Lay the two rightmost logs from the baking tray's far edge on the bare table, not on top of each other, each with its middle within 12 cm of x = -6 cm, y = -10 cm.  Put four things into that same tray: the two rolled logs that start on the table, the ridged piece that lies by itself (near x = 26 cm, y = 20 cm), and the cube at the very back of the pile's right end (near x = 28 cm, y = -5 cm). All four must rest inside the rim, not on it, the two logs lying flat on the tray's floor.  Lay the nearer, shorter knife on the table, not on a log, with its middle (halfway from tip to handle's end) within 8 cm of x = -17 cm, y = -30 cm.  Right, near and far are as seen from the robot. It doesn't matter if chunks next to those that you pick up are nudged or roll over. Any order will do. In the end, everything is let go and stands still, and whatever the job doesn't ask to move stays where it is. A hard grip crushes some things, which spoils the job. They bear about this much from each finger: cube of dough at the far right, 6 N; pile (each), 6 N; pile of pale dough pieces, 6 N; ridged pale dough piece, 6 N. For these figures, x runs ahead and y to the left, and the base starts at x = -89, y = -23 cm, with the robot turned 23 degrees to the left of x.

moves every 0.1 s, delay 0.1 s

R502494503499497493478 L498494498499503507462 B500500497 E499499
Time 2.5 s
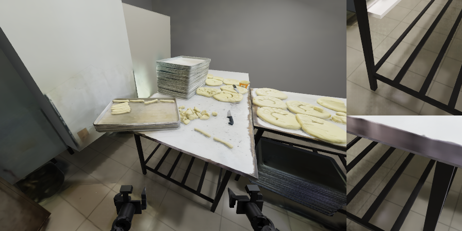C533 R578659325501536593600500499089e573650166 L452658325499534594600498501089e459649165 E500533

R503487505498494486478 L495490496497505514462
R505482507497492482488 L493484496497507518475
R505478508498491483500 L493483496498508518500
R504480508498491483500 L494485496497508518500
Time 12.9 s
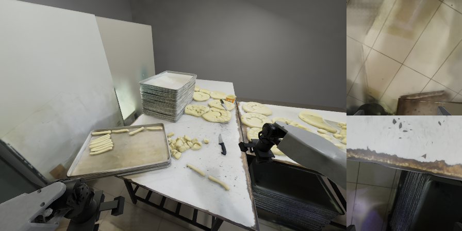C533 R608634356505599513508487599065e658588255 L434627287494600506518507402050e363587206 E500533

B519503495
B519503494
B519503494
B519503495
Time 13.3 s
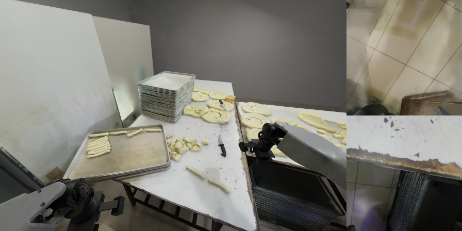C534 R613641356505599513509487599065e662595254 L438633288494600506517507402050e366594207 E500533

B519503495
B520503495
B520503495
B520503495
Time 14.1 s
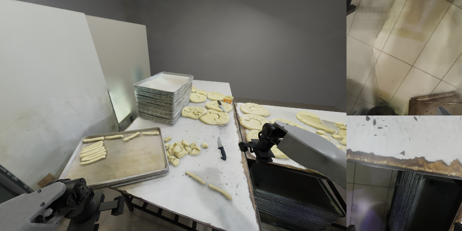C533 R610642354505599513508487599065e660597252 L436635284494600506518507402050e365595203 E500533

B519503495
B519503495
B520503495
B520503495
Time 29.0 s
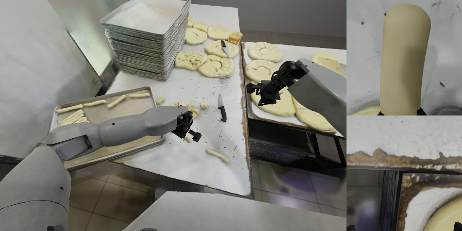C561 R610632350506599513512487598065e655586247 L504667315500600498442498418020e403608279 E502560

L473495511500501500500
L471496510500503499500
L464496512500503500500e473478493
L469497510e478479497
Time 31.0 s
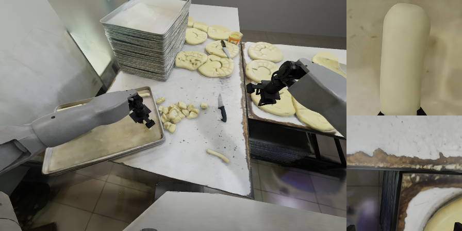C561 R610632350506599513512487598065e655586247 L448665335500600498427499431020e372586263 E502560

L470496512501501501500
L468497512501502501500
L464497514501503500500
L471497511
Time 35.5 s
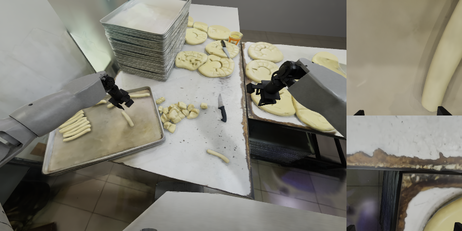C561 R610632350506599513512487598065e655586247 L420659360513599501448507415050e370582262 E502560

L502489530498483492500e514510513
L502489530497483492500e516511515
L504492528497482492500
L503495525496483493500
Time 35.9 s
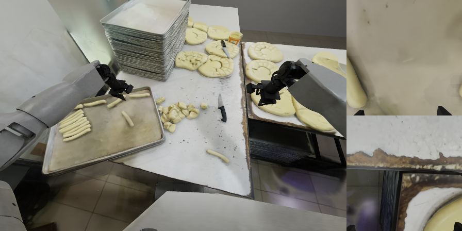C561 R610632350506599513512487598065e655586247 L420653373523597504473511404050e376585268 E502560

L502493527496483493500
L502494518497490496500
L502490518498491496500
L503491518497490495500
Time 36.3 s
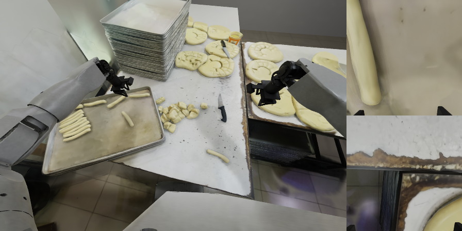C561 R610632350506599513512487598065e655586247 L421653381530595504492506401050e381588274 E502560

L501492519497489495500
L502494512499494497500
L502494509499496497500
L501495509498495497500
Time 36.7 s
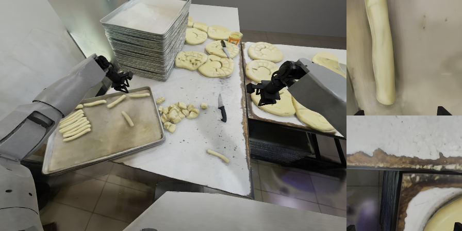C561 R610632350506599513512487598065e655586247 L421651386535594504503504400050e384588277 E502560

L500495510498494498500
L502494509499495498500
L502494508499496498500
L501495508499496498500
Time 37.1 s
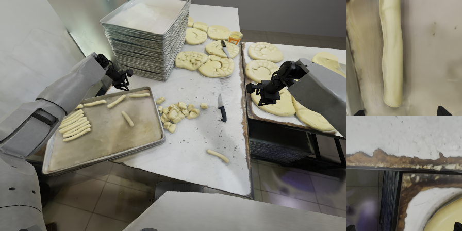C561 R610632350506599513512487598065e655586247 L421650389537593505510501401050e387589280 E502560

L500495509498495498500
L501495506499497498500
L501495503
L500497501
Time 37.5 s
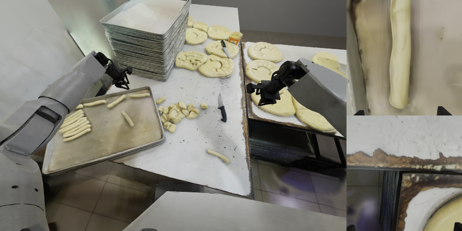C561 R610632350506599513512487598065e655586247 L421650392539592505515499401050e389589282 E502560

L499498501
L500498500
L500497500
L500497500
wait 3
L505513501
L510527501500502500500
L512535500
L515539498499503500500
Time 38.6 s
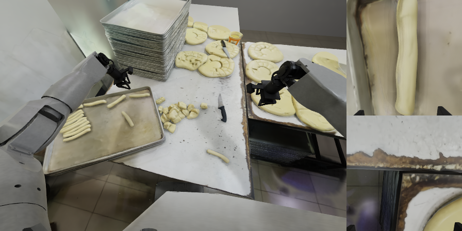C561 R610632350506599513512487598065e655586247 L423652394540591507514501401050e391590283 E502560

L514540497
L512535498
L510526498499501500500
L508521499
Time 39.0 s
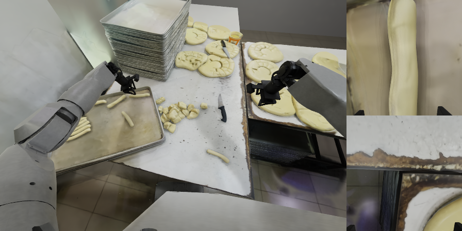C561 R610632350506599513512487598065e655586247 L428666393540591505512500401050e397595285 E502560

L506518500
L505516499
L505514498
L504512498
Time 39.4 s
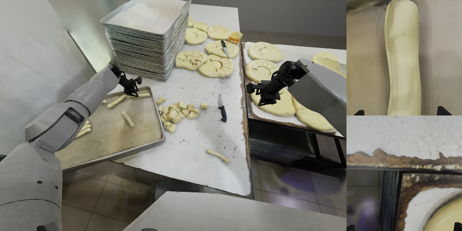C561 R610632350506599513512487598065e655586247 L431672394541591505512500401050e400597286 E502560

L503510498
L503510498
L502510498
L502511498
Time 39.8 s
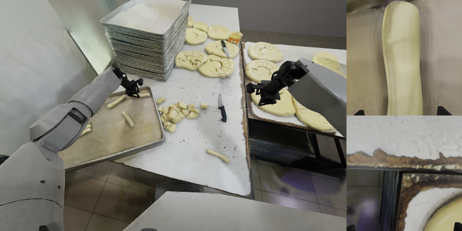C561 R610632350506599513512487598065e655586247 L432675394541591505512500401050e402599286 E502560

L502508498
L501505498
L500503498
L499502498
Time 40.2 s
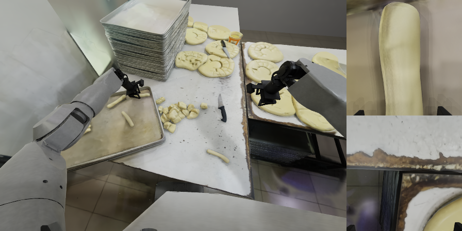C561 R610632350506599513512487598065e655586247 L433676394541591505512500401050e403599287 E502560

L499502498
L499502498
hold
hold
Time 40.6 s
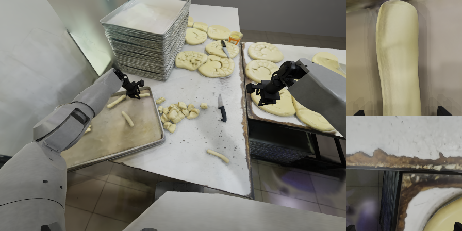C561 R610632350506599513512487598066e655586247 L433677394540591504511500401050e403599287 E502560

hold
L500499501500501500468
L500499500500501500468
L500498500500500500481
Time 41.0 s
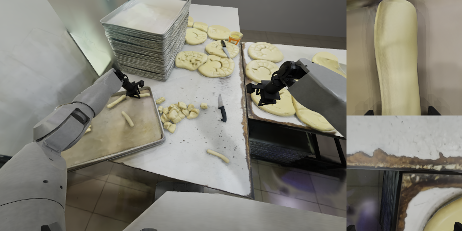C561 R610632350506599513512487598066e655586247 L432678393540591504511500401031e403600287 E502560

L500498500500500500493
L500498501500500500494
L501498501500500500494
L500499500500500500504
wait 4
L500485500500500500507
L500471500
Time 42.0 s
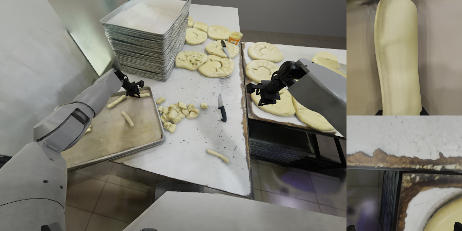C561 R610632350506599513512487598066e655586247 L432678393540592504511499401023e403599286 E502560

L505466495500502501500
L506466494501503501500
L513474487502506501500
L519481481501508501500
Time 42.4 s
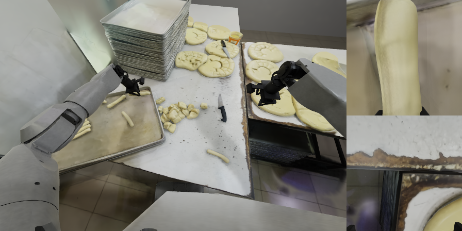C561 R610632350506599513512487598066e655586247 L436668390539592502507499400024e397597284 E502560

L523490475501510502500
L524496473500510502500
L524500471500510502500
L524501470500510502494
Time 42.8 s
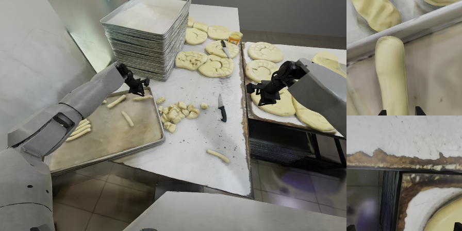C561 R610632350506599513512487598066e655586247 L445662382537593499494501400020e392596281 E502560

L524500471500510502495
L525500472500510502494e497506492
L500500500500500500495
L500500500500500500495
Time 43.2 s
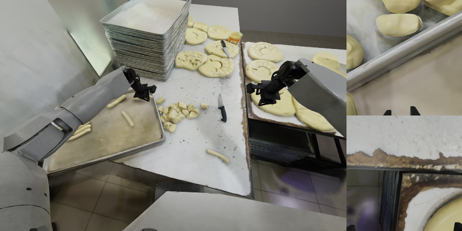C561 R610632350506599513512487598066e655586247 L454663372534594494481501402011e390597278 E502560

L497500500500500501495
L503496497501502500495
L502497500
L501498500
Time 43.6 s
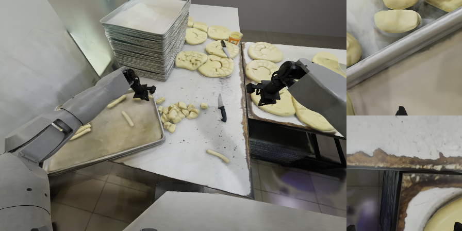C561 R610632350506599513512487598066e655586247 L453663372533594495482501402000e391597278 E502560

L501498500
L501498500
L497490505500497504540
L494482510499495509540
L492472517500493512540
L493466521502492512521
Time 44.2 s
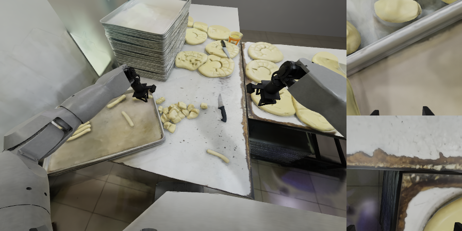C561 R610632350506599513512487598066e655586247 L451661374526596494487498401036e391595279 E502560

L492465521502491513508
L492467520502491513500
L493470519502492512500
L494470518503493511500
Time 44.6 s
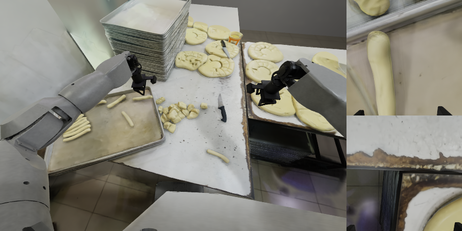C561 R610632350506599513512487598066e655586247 L447649381508600498499498400050e393589286 E502560

L496481512502496506500
L499491506
L499498501e499493502
L499503498e499495501
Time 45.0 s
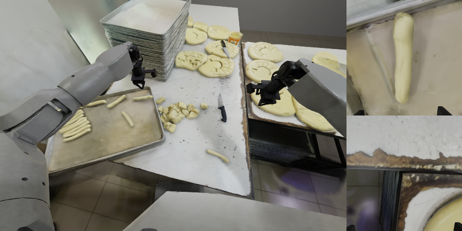C561 R610632350506599513512487598066e655586247 L446642385500600501504501400050e394585289 E502560

hold
L499496502
L500497501
hold
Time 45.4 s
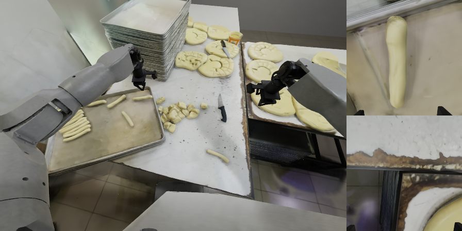C561 R610632350506599513512487598066e655586247 L447643384500600500503500400050e394584289 E502560

hold
hold
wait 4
L494513501500500498500
L489527502500500495500
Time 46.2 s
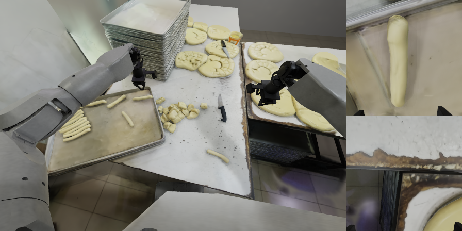C561 R610632350506599513512487598066e655586247 L446643385501600500504500400050e394584289 E502560

L488528499499500496500
L488532495498500496500
L489534498499501494500
L491532499500501494500
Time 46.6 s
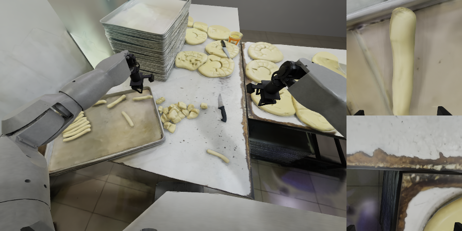C561 R610632350506599513512487598066e655586247 L442653386507600501503501400050e394588287 E502560

L492532498499500497500
L498529497499500498500
L502523499499500497500
L504515498
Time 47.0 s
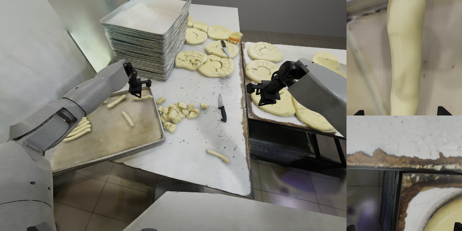C561 R610632350506599513512487598066e655586247 L438665386512599501504500400050e395593285 E502560

L503513499
L504511500
L505511500
L505511498
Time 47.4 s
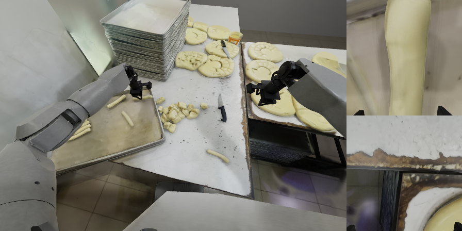C561 R610632350506599513512487598066e655586247 L438670386513599501504500400050e397595285 E502560

L504510498
L503509498
L503508498
L504508499
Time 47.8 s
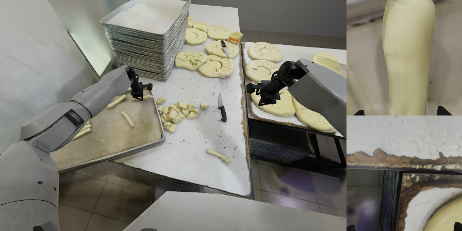C561 R610632350506599513512487598066e655586247 L439673386513599501505500400050e398596285 E502560

L504506499
L503503498
L502501498
L502501499
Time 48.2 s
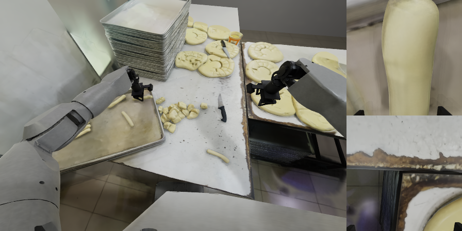C561 R610632350506599513512487598066e655586247 L439674386514599501504500400050e399597285 E502560

L503501499
L502500499
L502500499
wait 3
L500499500500501500468
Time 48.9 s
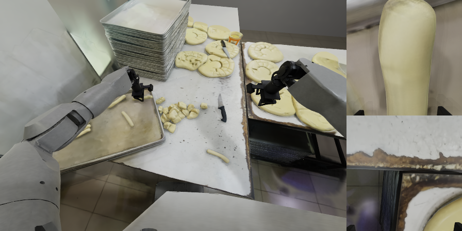C561 R610632350506599513512487598066e655586247 L440675386514599500504500400050e399597285 E502560

L500499499500501500468
L500499500500500500480
L499499501501500500495
L499499501501500500495
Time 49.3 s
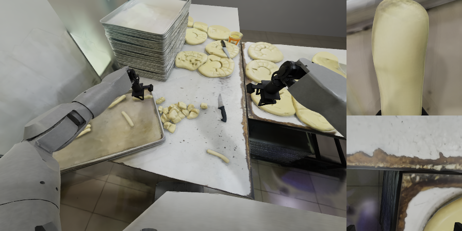C561 R610632350506599513512487598066e655586247 L440675386514599500503499400022e399597285 E502560

L499500500500500500495
L500500500500500500505
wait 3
L500484500500500500507
L500469500
L502461498
L502459499501501500500
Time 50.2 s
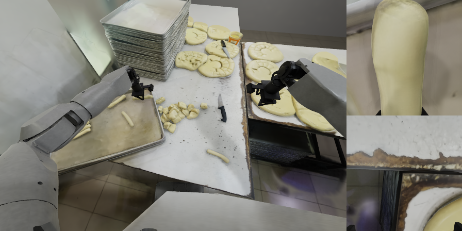C561 R610632350506599513512487598066e655586247 L441671384514599499503499400022e397596284 E502560

L508465494502504501500
L513473487501506501500
L520482479500508501500
L523487475500509501500
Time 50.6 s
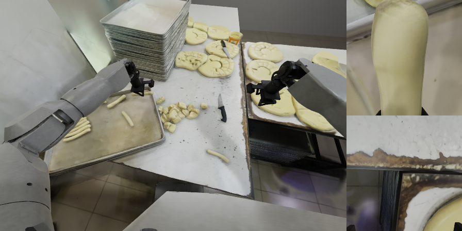C561 R610632350506599513512487598066e655586247 L445659381513599501497502400022e392592283 E502560

L525493472500510501500
L525497472501511501500
L524500472501510502500
L525503470500510502500
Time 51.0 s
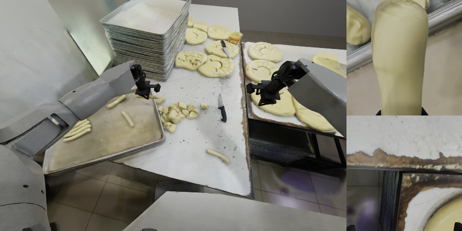C561 R610632350506599513512487598066e655586247 L455657372512599502483504402022e390591281 E502560

L526502471500511501500
L526500472500511501500
L515499483500506501500
L515499483500506501500e502505498
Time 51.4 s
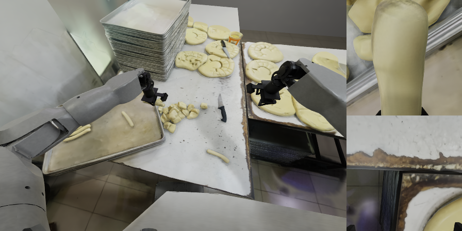C561 R610632350506599513512487598066e655586247 L465659361510599501469504405022e389593279 E502560

L519501478500508502500
L527501471500511501500
L520499480499507500500
L519500481499507501500
